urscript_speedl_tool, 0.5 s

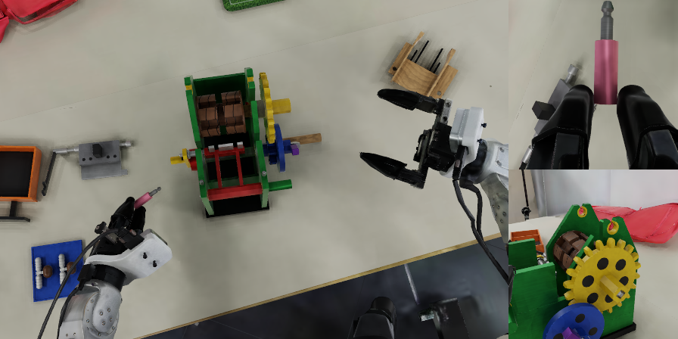R 153 628 217, -95 -11 31, 31 1 95, 80. L -175 769 139, 17 43 88, 50 73 -46, 10. Camera 835, 0 97 25, 100 0 0

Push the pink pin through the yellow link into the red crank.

speedl(in_tool([0.000, 0.000, 0.000, 0.00, 0.00, 0.00]), a=5) # right
rq_move(2) # right
speedl(in_tool([0.013, -0.037, 0.067, -0.10, 0.26, 0.54]), a=5) # left
rq_move(255) # left
